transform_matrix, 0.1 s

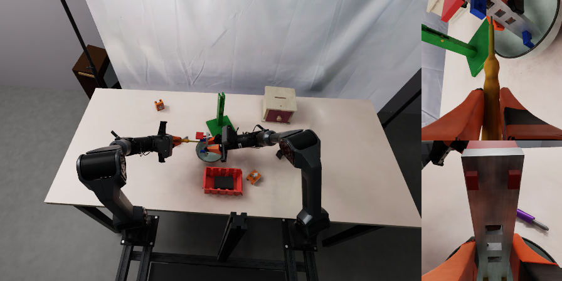R 328 55 98, 3 94 -35, 100 -3 0, 28. L 327 182 133, 47 -70 -54, -71 5 -70, 15. Camera -193 48 943, 54 0 -84, 2 -100 2
right matrix: 0.014 0.999 0.031 0.328 0.346 -0.034 0.938 0.055 0.938 -0.003 -0.346 0.098; gripper: 0.028
left matrix: -0.517 -0.714 0.471 0.327 -0.712 0.054 -0.700 0.182 0.475 -0.698 -0.536 0.133; gripper: 0.015

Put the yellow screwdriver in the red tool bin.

right matrix: 0.014 0.999 0.030 0.328 0.346 -0.033 0.938 0.055 0.938 -0.003 -0.346 0.098; gripper: 0.000
left matrix: -0.523 -0.706 0.478 0.326 -0.715 0.058 -0.697 0.177 0.464 -0.706 -0.535 0.136; gripper: 0.000
